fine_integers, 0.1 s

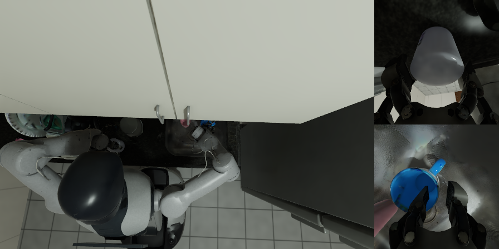R 438 -453 93, 41 -31 -86, -61 -79 -1, 33. L 268 169 241, 0 -1 -100, -31 -95 1, 92. Camera 158 -301 1424, 22 1 -98, 4 -100 0
43793,-45330,9253,27256,-9250,7563,3310,26783,16858,24075,30964,-4852,7,9229

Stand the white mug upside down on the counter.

43810,-45326,8650,27260,-9246,7560,2951,26861,16881,23896,30965,-4849,20,5780
